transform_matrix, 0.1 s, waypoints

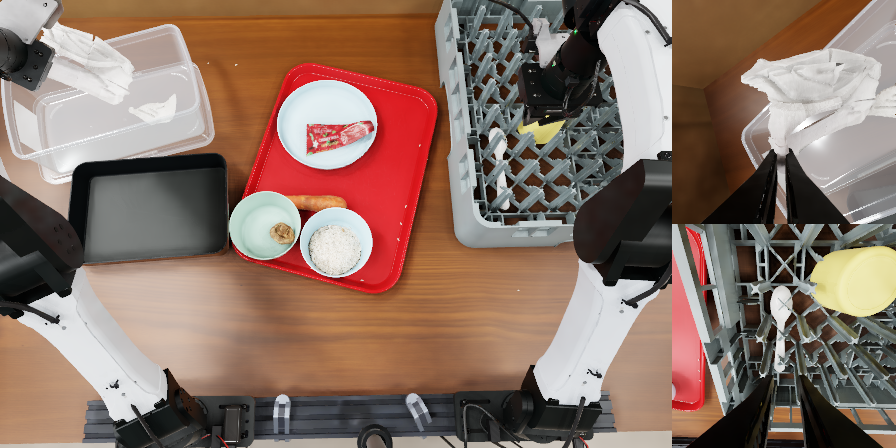R 432 -284 160, -2 0 -100, -1 -100 0, 22. L 528 481 194, 52 19 -83, -35 -85 -41, 9. Camera 66 30 789, 30 -1 -95, -2 -100 0
right matrix: 1.000 -0.006 -0.016 0.432 -0.006 -1.000 0.003 -0.284 -0.016 -0.003 -1.000 0.160; gripper: 0.022
left matrix: 0.780 -0.348 0.519 0.528 -0.501 -0.845 0.186 0.481 0.374 -0.406 -0.834 0.194; gripper: 0.009

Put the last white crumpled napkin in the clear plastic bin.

right matrix: 1.000 -0.006 -0.023 0.432 -0.006 -1.000 0.000 -0.285 -0.023 0.000 -1.000 0.160
left matrix: 0.805 -0.383 0.454 0.528 -0.491 -0.859 0.146 0.491 0.334 -0.340 -0.879 0.134; gripper: 0.003
